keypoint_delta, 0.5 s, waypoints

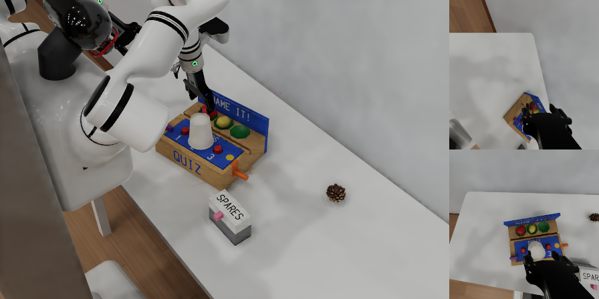R -61 818 1020, 11 97 20, 66 8 -74, 62. L -234 777 1209, 64 76 12, 74 -65 19, 62. Camera 1032, 0 70 72, 100 0 0

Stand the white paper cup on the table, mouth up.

R476493505517508486510494479 L544466493469545476460506433
